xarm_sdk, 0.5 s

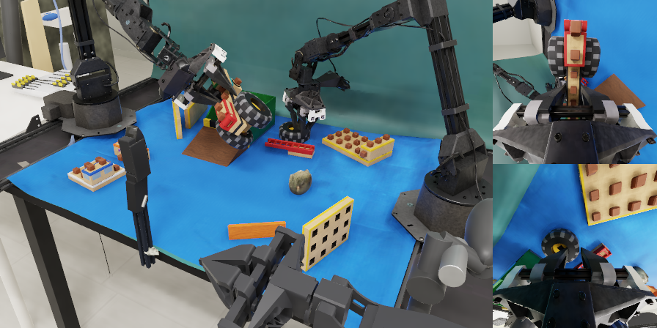R 206 -69 35, 0 0 -100, -62 -79 0, 24. L -20 23 190, 38 -67 -64, -31 56 -77, 31. Camera -777 -448 546, 75 42 -51, 49 -87 0
right.set_servo_cartesian([206.5, -69.5, 34.6, 180.0, 0.2, -38.1])
right.set_gripper_position(341)
left.set_servo_cartesian([-20.1, 22.6, 190.3, -129.9, 0.4, -150.4])
left.set_gripper_position(436)

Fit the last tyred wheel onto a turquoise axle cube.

right.set_servo_cartesian([173.5, -57.1, 110.3, 181.0, 7.8, -43.2])
right.set_gripper_position(0)
left.set_servo_cartesian([-20.1, 22.5, 190.5, -129.7, 0.3, -150.4])
left.set_gripper_position(0)
